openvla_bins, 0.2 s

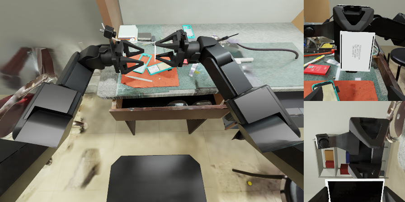R 22 -176 429, -100 2 -2, -1 47 88, 52. L -41 -162 446, 100 -1 1, 2 86 -52, 65. Base. Camera 429, 0 -49 -87

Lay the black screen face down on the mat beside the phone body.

128 128 129 127 128 129 122 127 124 125 131 127 128 169 128 128 128
